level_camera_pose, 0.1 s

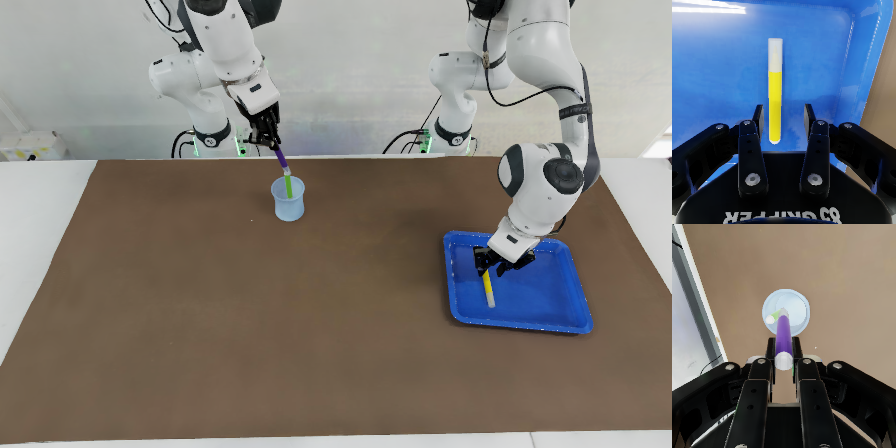R -135 598 673, 17 98 14, -22 17 -96, 16. L 383 816 464, -3 100 1, -100 -3 2, 42. Camera 878, 1 80 60, 100 -1 0
R466650418517598514478517404016 L596704366497600501400497502042

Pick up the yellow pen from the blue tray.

R465652416514598511479514403000 L598707364500600501400500505042
